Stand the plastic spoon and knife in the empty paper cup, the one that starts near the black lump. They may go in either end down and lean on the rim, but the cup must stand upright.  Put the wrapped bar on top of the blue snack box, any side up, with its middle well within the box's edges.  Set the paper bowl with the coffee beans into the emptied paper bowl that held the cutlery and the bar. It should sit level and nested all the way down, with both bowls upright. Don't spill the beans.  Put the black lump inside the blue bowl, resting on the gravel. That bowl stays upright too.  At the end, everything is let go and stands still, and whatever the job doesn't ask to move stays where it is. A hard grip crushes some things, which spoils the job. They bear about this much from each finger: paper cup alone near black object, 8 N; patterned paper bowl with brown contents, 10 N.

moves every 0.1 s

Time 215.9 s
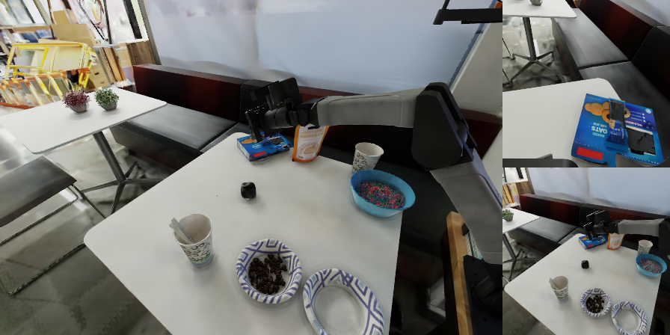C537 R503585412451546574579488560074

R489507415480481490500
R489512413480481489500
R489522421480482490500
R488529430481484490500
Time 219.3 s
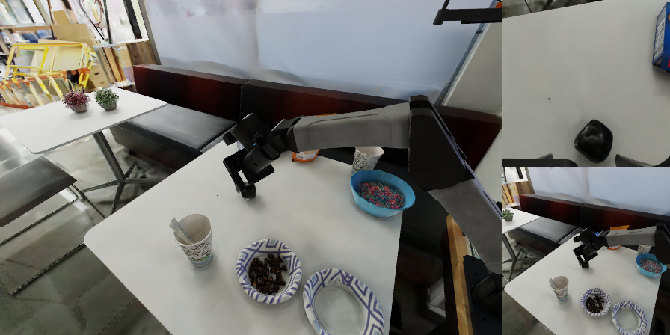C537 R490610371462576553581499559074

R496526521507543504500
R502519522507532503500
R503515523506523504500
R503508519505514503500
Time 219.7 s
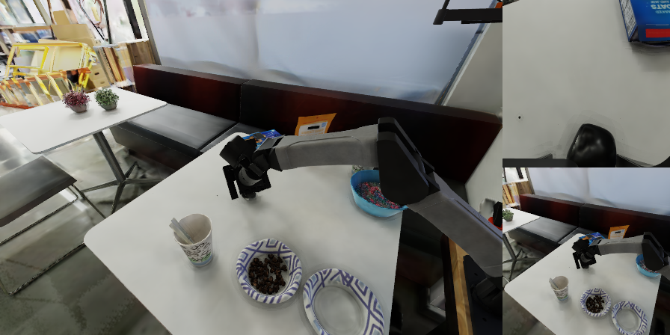C537 R490620374479575563594497534074

R501502516505508503500
R500496515504505503500
R500494513504504502500
R502494511503504501500
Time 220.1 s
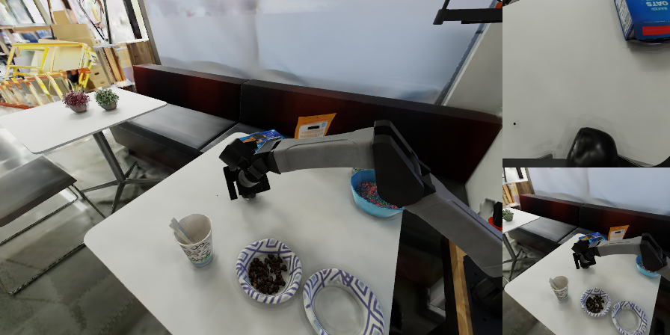C537 R490621375480573565595498531074

R502495511503503501500
R502495510503503501493
R502495510503503500493
R501496508502502501487
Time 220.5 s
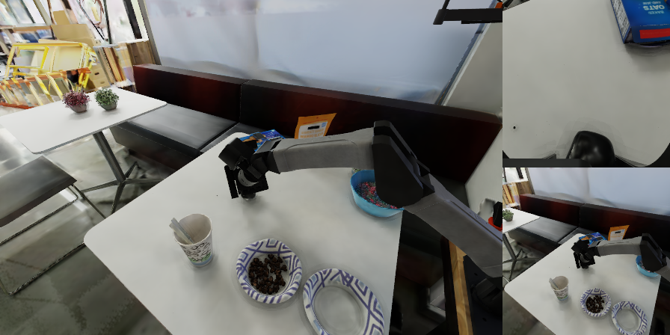C537 R489620376481572567596498530062

R501497506502502501487
R502499504501501500487
R502500502500501500487
R501500501500500500487
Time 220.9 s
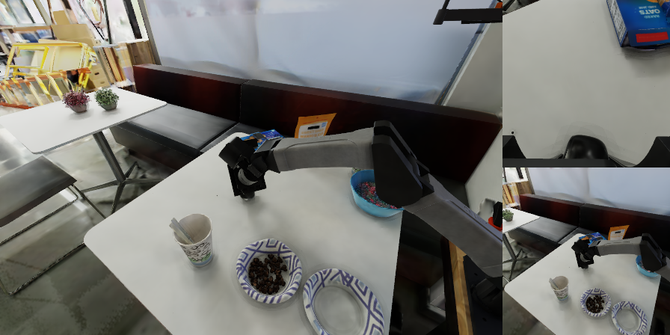C537 R490620377481571568596498528048

R501500501500500500487
R501500500500500500487
R500500499500500500493
R500500499500500500493
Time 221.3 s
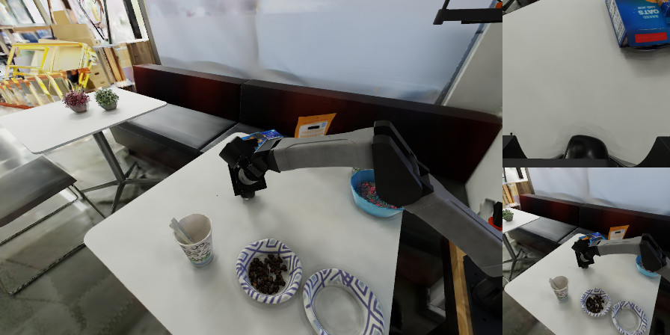C537 R490620378481571568596498528048

R500500499500500500493
hold
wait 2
R501487498501499501490
R501474497502499503490
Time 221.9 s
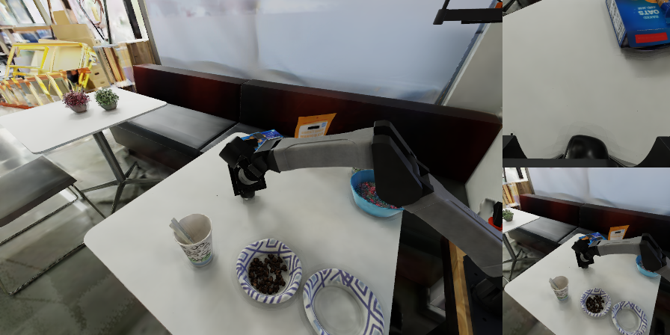C537 R490620378481571568596499528048

R511463494501500502490
R520452491500500501490
R531439489
R539430489501500503490
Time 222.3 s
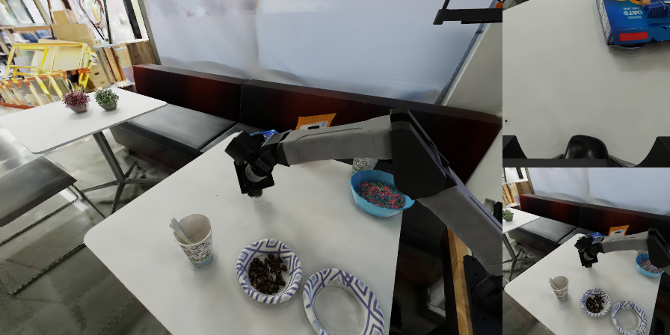C537 R497613374484573567596496528048

R553434490501500503490
R564443492500499503490
R573457492
R576467492499497502490
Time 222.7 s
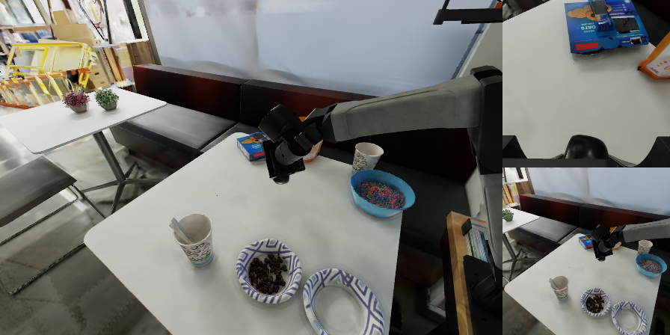C537 R519598372485572568597498525048

R576471491498496501490
R575472490498495501490
R573474489499495502490
R573477488499494502490
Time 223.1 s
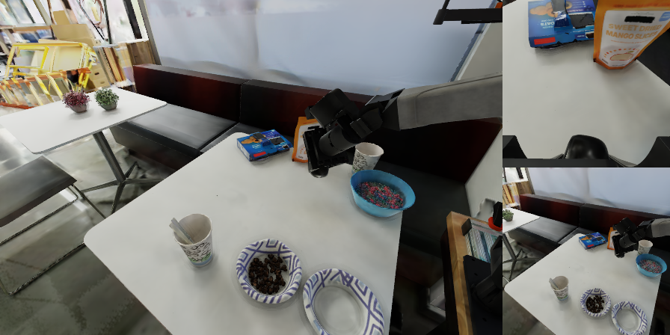C537 R543592371486573566597498523048

R573485488499494501490
R573491488498493500490
R570499489498492500490
R568504489497491500490
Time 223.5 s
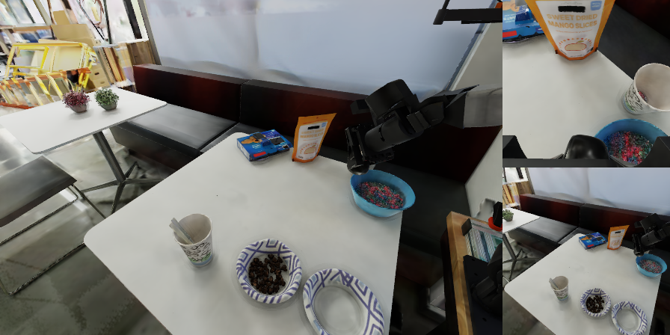C537 R574590369488575565598499520048

R556506490497490500490
R545505492498489500490
R529503492499488501490
R518501492500488501490
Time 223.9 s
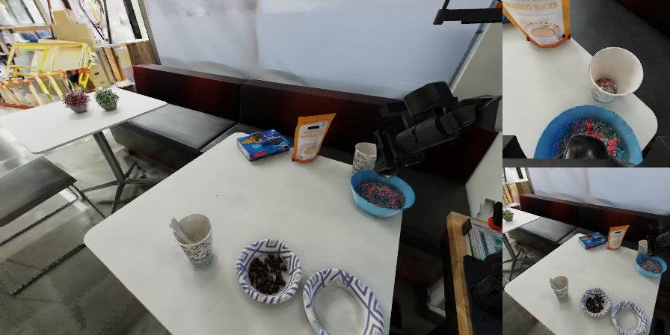C537 R591592368488577563598499521048

R506498493501489502490
R498497494501491502490
R495497495501493502490
R496497495501495501490
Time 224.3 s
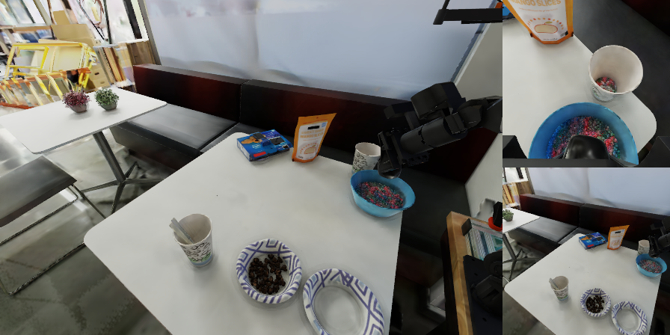C537 R593592368484577562597499526048

R497497495501496501490
R497497495501496501490
R497497496501497501490
R498498497
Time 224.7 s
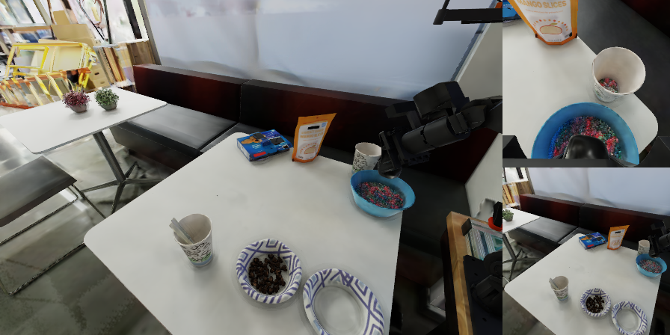C537 R592591367482576562596500528048

hold
hold
hold
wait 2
R502510496497500499490
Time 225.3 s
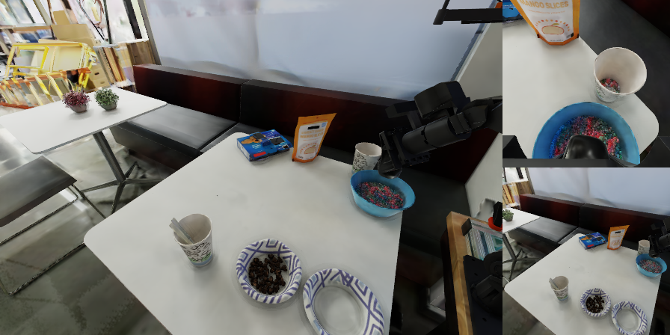C537 R592592367481576562596500529048

R504520492494500498490
R503530495495500498490
R501535501498500499490
R500538504
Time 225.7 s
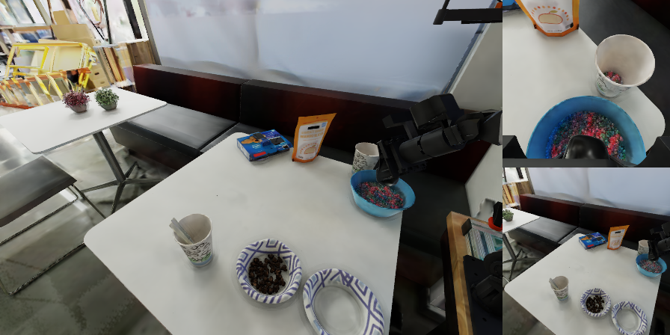C537 R592598366481577561596500529048

R501541502498500500490
R502534501499500500490
R502527501
R501518502499500500490
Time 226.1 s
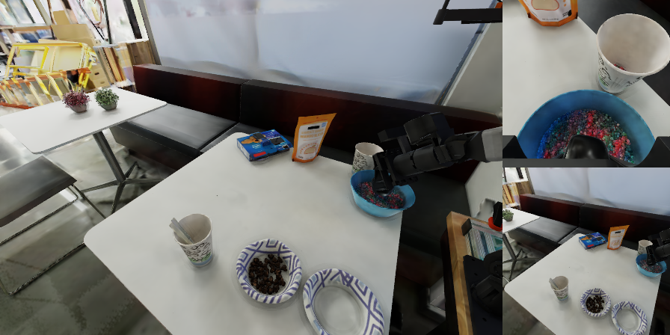C537 R592608366481576562596500529048

R500513503
R500510502
R500508501
R501507501
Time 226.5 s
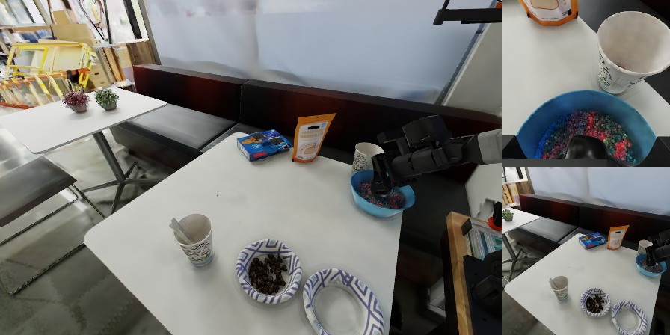C537 R592609367480576562596500530048

R501506501
R501506501
R501506501
R500505500
R500502500
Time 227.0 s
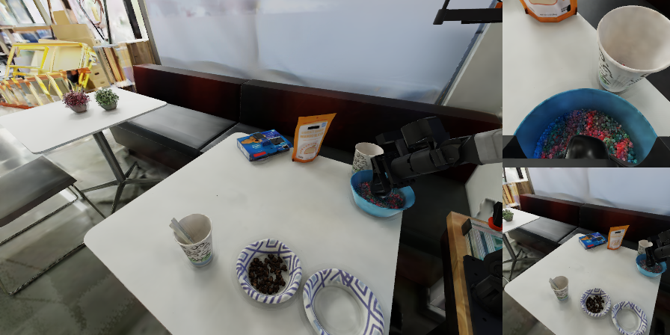C537 R592611367481577561596501529048

hold
hold
R500500500501500500522
R500500500501500500522
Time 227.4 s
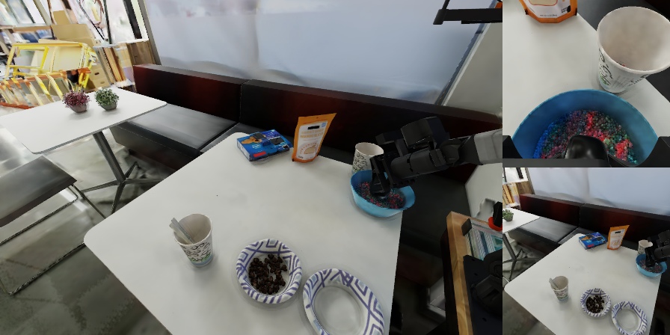C537 R592611367481576562596501529052

R500501500500500500516
hold
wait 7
R498484508505500501500
R495467517511500503500
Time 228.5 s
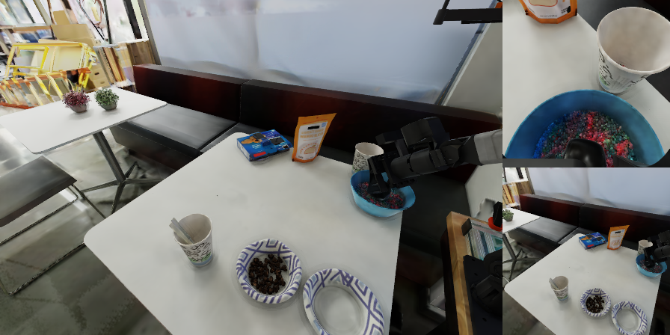C537 R592611367481576562596500529068

R493457512508499502500
R491447507505498502500
R482439505504495503500
R472435504504492505500
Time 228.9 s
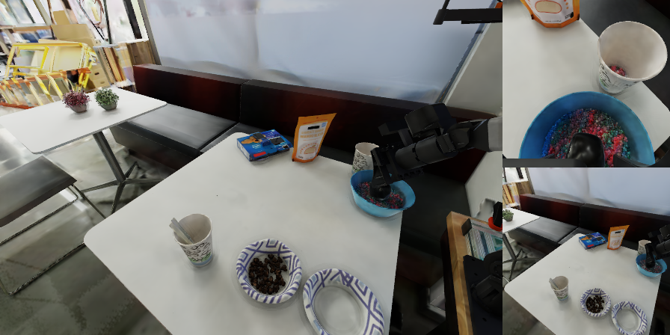C537 R591601365480579558595501531068

R455446497499487506500
R444457491494484508500
R430471484489481510460
R423481479485479511460
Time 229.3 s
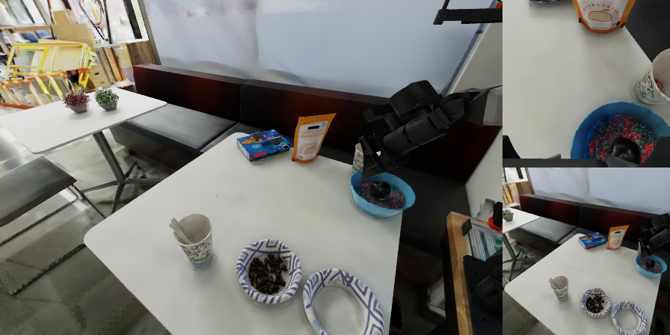C537 R575592361467584544587509548043

R418486474484477512474
R416487473484477513500
R415489472483477513509
R415493470482477513500
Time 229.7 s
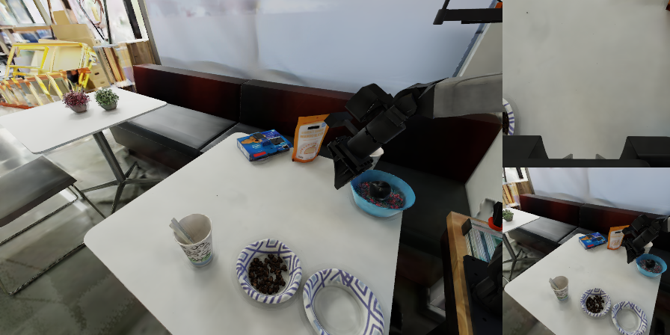C537 R550594352452586515570527566027

R417497468482477513500
R418499466482476513500
R427503466482479512500
R435506467484481511500
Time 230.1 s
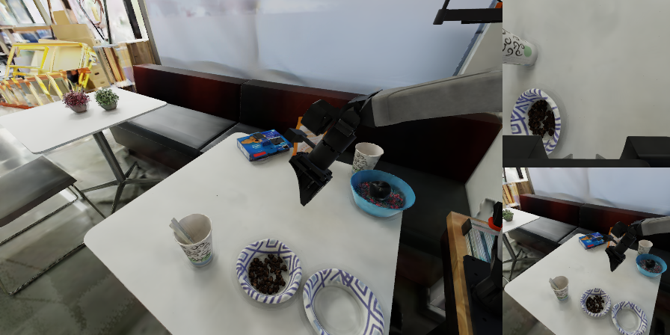C537 R527599342445582485550547573027

R451507471487485509500
R460506476490489508500
R470501484494493508500
R476497491498496507500
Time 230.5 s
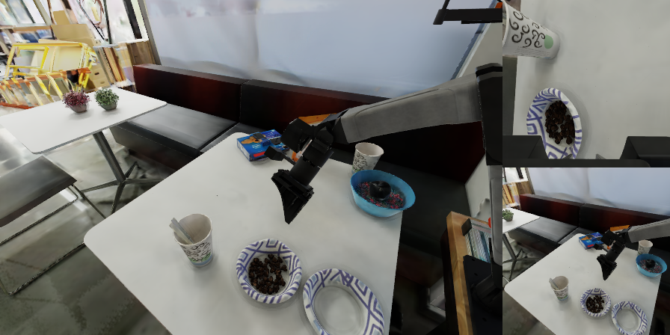C537 R517605334443577470540557572027

R483492495499498506500
R487492498500499504500
R490493499
R490493499
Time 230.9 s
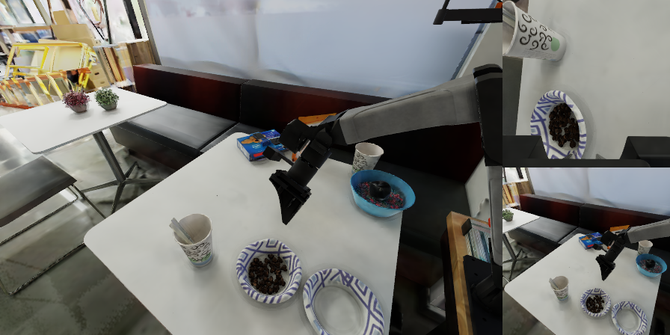C537 R516605333442575469538559572027

R490494499
R490494499
R491494500
R494494501
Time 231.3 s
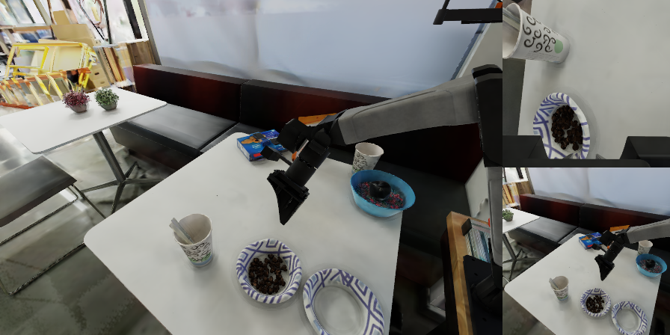C537 R514604333441575469537559572027

R497496502
R498498501
R499500501
hold
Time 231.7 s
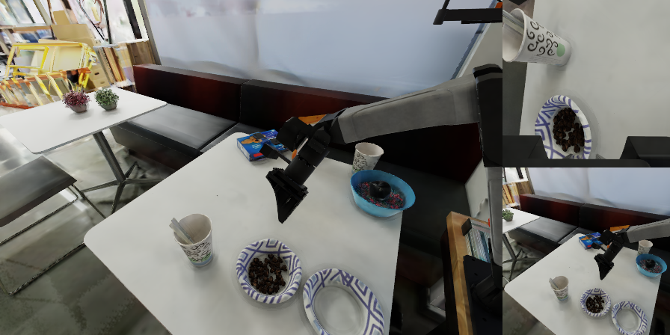C537 R513603333441574469536559572027

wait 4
R503504496499499498500
R506508492498499497500
R502516490499499498500
R500523488
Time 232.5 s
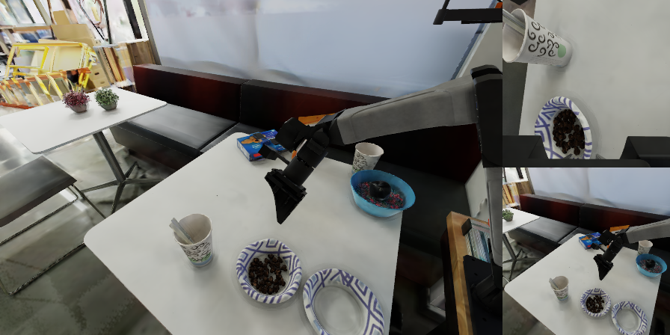C537 R512604333439573470534559573027

R501533482
R506540477497500495500
R507539477497501494500
R507534479497501494500
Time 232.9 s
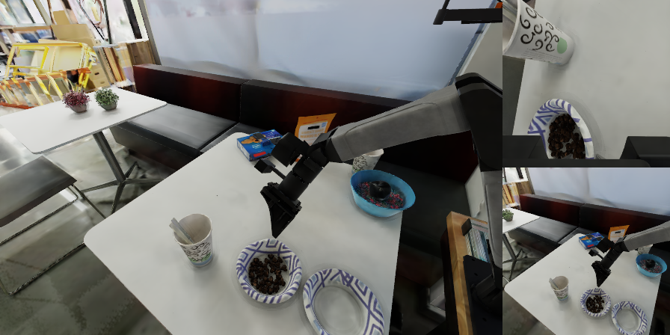C537 R509612328439572468532560574027

R506528484498502494500
R507525487499502495500
R508521490499503495500
R510519491499503494500
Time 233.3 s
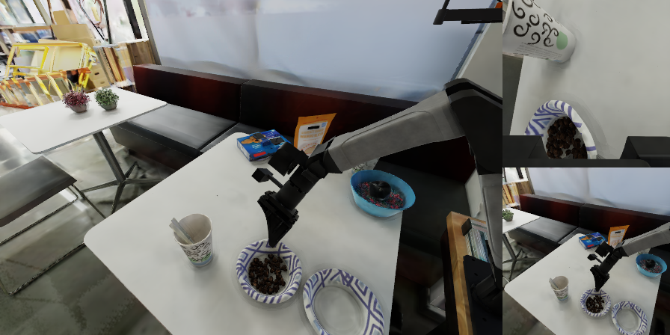C537 R507616324438572468531560574027

R511517494499502494500
R511515495499502494500
R512515496499502495500
R511514497499502495500
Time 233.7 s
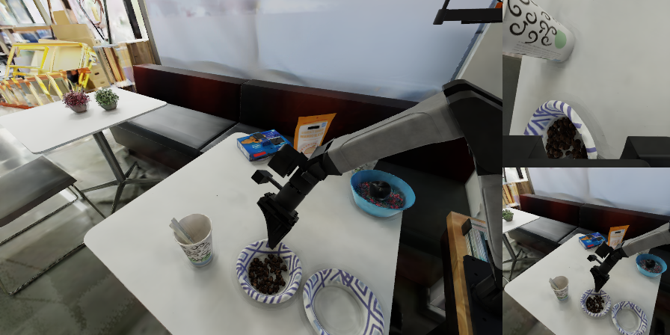C537 R507616324438572468532560573027

R512513496499502495500
R512513496499501495500
R510510498500501496500
R505505500
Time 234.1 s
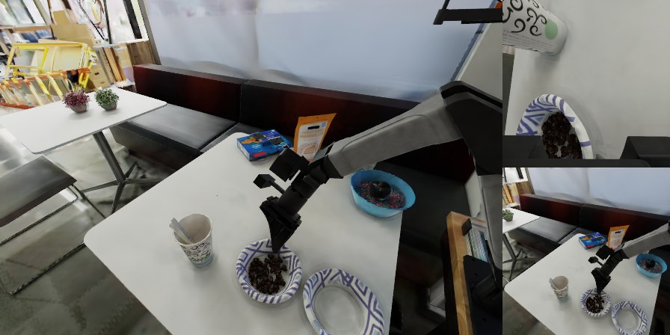C537 R509619323440574468535560572027

R503503500
hold
hold
hold
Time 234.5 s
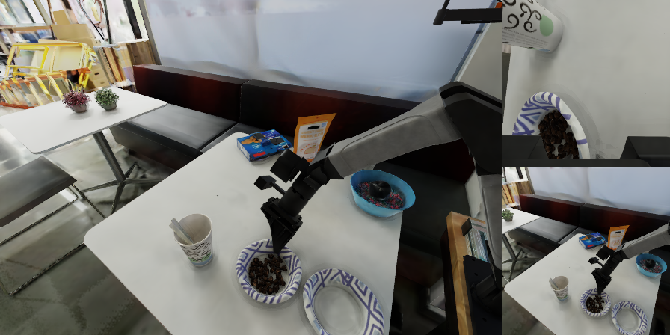C537 R510620323441575469536559572027

hold
R499498500
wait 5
R499498500500500500479
R499499500500500500479
R499498500500500500491
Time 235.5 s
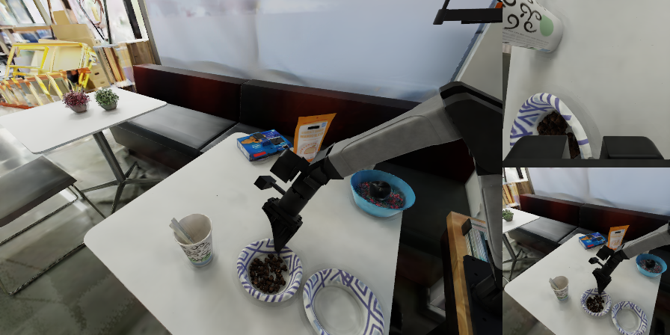C537 R510620323441574468536559572005

hold
hold
hold
hold
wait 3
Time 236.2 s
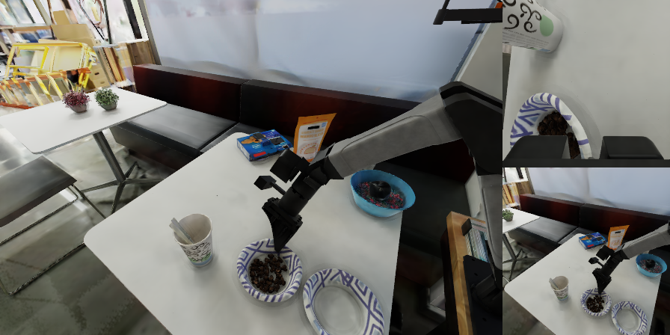C537 R510620323441574468536559572005

hold
hold
R499499501
R499499501
R499499502
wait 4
R496490504502500503500
R493480506503500506500
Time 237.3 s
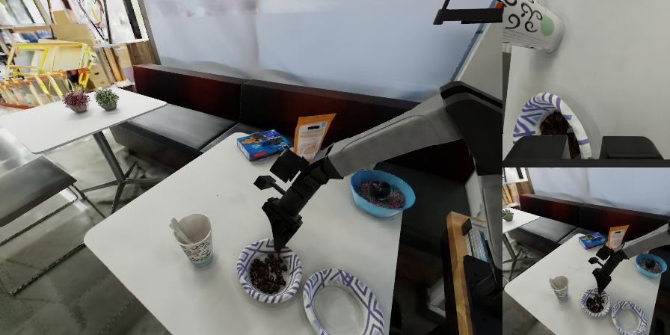C537 R510620323441575468536559572005

R494473506503500506500
R495467505502501505500
R498459505502501505500
R499455504501501506500
